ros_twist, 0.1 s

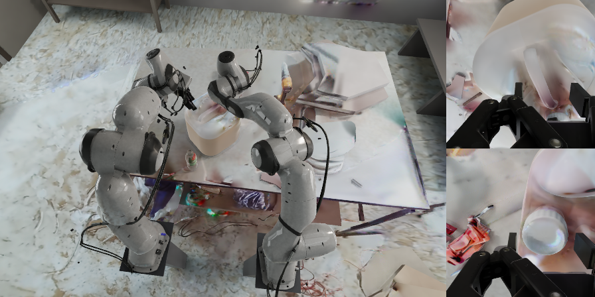R 736 11 310, 21 -4 -98, -76 62 -19, 70. L 615 178 372, 7 -38 -92, 94 34 -6, 60. Camera -140 -33 1358, 47 3 -88, 11 -99 2

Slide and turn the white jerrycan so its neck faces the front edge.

right_twist: {linear: {x: 0.000, y: -0.002, z: 0.003}, angular: {x: -0.38, y: 0.07, z: 1.90}}
right_gripper: {position: 0.069}
left_twist: {linear: {x: 0.004, y: -0.059, z: -0.079}, angular: {x: 0.00, y: 0.00, z: 0.00}}
left_gripper: {position: 0.060}
